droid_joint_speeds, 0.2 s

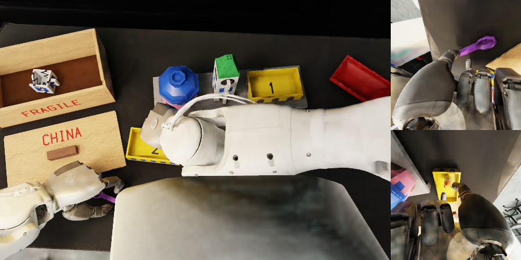R joints 100 -8 -29 96 -93 17 -27, 357 114 75, 10 -12 -99, -75 -67 1, 28, tips -54 -72 200, -51 -109 200, -28 -75 100, -8 -78 93, 10 -86 82. L joints 58 -88 -13 117 -115 -18 7, 229 234 29, -11 -33 -94, 95 -32 0, 25, tips -46 79 194, -45 114 195, -26 77 97, -6 79 93, 13 86 84. Camera 175 37 783, 30 2 -96, 6 -100 0

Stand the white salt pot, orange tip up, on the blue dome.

[-0.08, 0.03, -0.07, -0.06, -0.09, -0.10, -0.04, 0.70, 0.000, 0.000, 0.000, 0.000, 0.000, 0.000, 0.000, 0.000, 0.000, 0.000, 0.000, 0.000, 0.000, 0.000, 0.000, 0.00, 0.00, 0.00, 0.00, 0.00, 0.00, 0.00, 0.74, 0.000, 0.000, 0.000, 0.000, 0.000, 0.000, 0.000, 0.000, 0.000, 0.000, 0.000, 0.000, 0.000, 0.000, 0.000]
